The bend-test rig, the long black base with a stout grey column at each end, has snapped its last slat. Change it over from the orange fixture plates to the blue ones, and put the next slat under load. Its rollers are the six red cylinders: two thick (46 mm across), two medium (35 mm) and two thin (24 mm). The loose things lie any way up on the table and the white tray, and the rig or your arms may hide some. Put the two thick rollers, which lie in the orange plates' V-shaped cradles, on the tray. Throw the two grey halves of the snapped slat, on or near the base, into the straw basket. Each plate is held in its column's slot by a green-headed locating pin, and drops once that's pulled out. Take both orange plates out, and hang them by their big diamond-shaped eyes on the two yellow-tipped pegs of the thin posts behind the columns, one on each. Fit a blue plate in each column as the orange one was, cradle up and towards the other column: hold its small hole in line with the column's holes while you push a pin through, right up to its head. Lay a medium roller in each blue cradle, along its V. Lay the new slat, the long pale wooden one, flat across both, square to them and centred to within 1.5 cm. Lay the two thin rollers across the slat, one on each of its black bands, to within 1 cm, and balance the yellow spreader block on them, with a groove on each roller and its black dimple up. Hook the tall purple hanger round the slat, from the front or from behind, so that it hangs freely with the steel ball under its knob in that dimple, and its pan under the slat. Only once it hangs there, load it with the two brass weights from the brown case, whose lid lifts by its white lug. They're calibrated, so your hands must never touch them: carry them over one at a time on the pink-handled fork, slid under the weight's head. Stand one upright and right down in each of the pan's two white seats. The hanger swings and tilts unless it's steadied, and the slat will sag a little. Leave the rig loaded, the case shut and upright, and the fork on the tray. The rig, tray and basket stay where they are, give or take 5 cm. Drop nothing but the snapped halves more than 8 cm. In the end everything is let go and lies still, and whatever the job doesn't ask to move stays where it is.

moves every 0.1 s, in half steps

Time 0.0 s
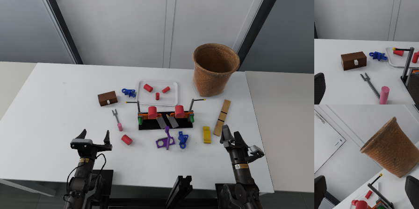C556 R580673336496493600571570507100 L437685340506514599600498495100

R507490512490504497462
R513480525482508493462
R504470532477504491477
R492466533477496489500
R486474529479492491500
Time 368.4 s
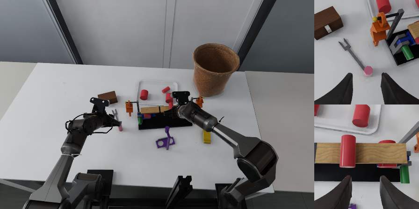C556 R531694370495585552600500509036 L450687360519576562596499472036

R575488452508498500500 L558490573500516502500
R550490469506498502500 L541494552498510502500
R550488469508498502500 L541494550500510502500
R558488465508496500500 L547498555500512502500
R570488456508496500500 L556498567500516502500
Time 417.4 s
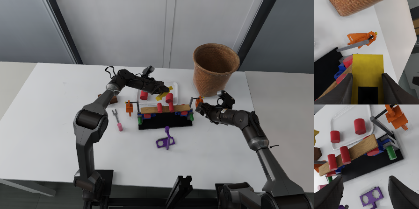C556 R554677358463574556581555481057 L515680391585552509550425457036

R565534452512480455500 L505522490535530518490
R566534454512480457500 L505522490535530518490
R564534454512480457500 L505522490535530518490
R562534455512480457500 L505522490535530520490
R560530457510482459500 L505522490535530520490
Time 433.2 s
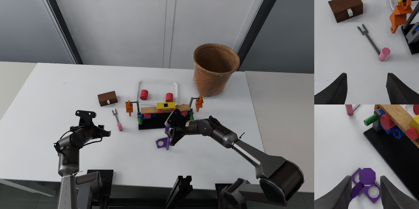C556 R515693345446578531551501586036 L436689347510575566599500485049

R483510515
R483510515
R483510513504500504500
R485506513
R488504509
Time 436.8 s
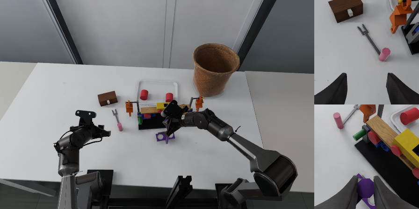C556 R512686354448577537558500581020 L436689347510575566599500485049

R511470549502520502490
R508480540502512502490
R506484532502508502490
R504486528
R501486524
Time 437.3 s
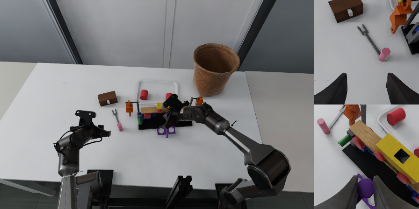C556 R513686361452578541564500577020 L436689347510575566599500485049

R501482518
R499482518
R499482518502502506490
R499482520502502506490
R499480514502502506490
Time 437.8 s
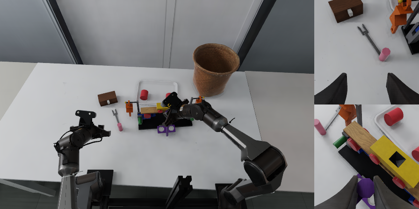C556 R513688365452578540564500577020 L436689347510575566599500485049

R499478510504500506490
R500476506504500504490
R500476504504500504490
R500476504504502504490
R500478504
R500478504
R500478504
R500478504
R500478504
R500478504
R500478504
R500478504
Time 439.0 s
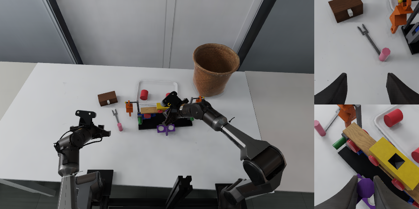C556 R513687365452578540564500577020 L436689347510575566599500485049

R500480502
R500484502
R502488500
R502488500
R502490500
R502490500
R502490500
R502490500
R502490500
R502490500
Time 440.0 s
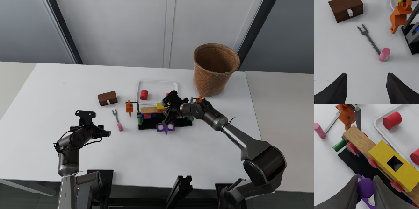C556 R513686366451577541564500577020 L436689347510575566599500485049

R502494500
hold
hold
hold
R501498518
R504498536500500502490
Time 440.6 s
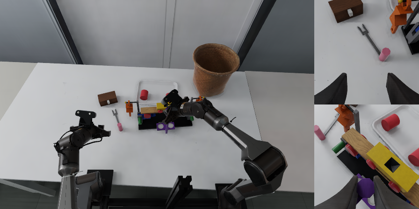C556 R514684367451576543565499576020 L436689347510575566599500485049

R501498550
R497506548
R494510536
R494512528
R493510524
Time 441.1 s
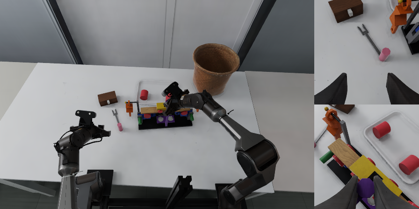C556 R514683376451575544565499576020 L436689347510575566599500485049

R493510522
R495510518
R495510512
R495510512
R495510512
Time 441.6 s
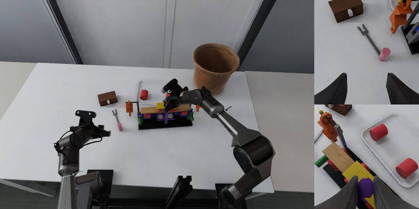C556 R513683380451575543565499576020 L436689347510575566599500485049

R495510516
R495510510
R494512504
R496510498
R496510498
R496510498
R496510498
R496510498
R496510498
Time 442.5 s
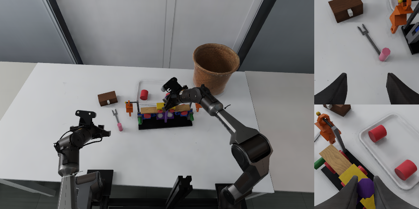C556 R513684382450576543565499576020 L436689347510575566599500485049

R496508498
R498506500
hold
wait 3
R500506500
R498512500
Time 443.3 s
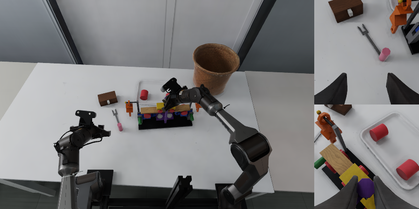C556 R513685382450576542565500576020 L436689347510575566599500485049

R498514500
R500520500
R500524500
R500522500
R500516500
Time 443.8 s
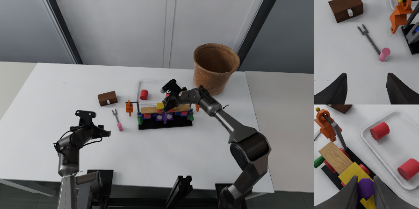C556 R513687382450576541564501577020 L436689347510575566599500485049

R500510500
R500508500500502500520
R500508500500502500520
R500506500500500500516
R500508498
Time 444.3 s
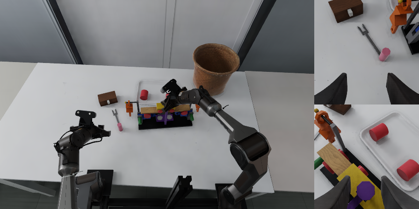C556 R512687382450575542565500576039 L436689347510575566599500485049

R500510496
R502510496
R502510496
R502510496
R502510496
R502510496
R502510496
R502508498
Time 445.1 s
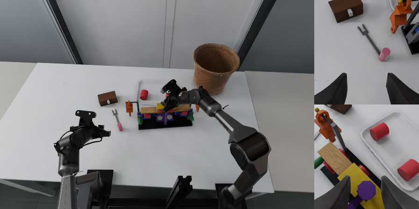C556 R512688382450576542564500576039 L436689347510575566599500485049

R502506498
hold
hold
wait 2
L493506524502496498460
L487510549504490498460
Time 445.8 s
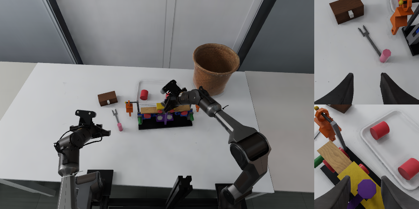C556 R513688382450576542565501576039 L436688348509573567599500486024

L482516569508486496466
L480524581506484494485
L480528581506484494500
L484532581508482494500
L487534583508482496500
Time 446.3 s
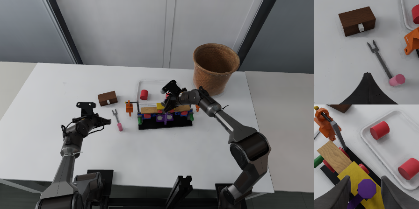C556 R513688382450576542565501576039 L432694364504571570600498496000

L489538583508482496500
L488546579508482498500
L488546577510482499500
L488546573510482499500
L491538557510486499500
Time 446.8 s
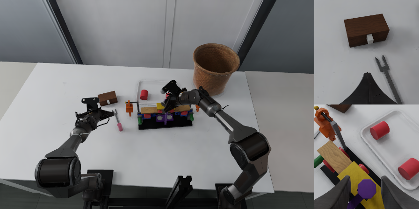C556 R513688382450576542565501576039 L430705379496568573600498507000

L494530544508490500500
L501536548510490499500
L507550556512490501500
L507548554512492501500
L507546548512492503500
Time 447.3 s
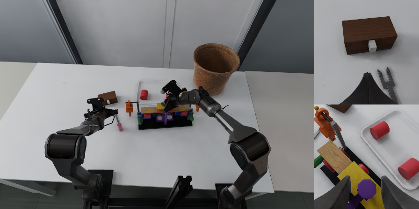C556 R513688382450576542565501576039 L431715388491564576599498514000

L506542542512492503500
L508536538512494503500
L504520528510496501500
L501516522508496500500
L503516520508496502500
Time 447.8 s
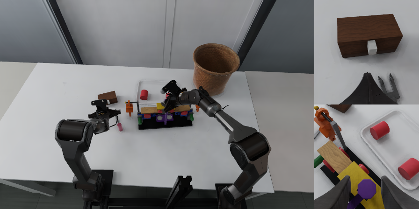C556 R513688382450576542565501576039 L432722392487560579599500516000

L505518520508496502500
L505516518506498502500
L503510516506496500500
L503510514506496500500
L503512514506498500500
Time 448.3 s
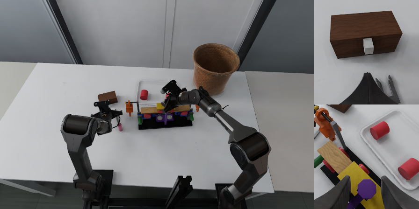C556 R513688382450576542565501576039 L433726394486557581599501517000

L503512514506498500500
L503508512
L503504510
L500500508
L500498508
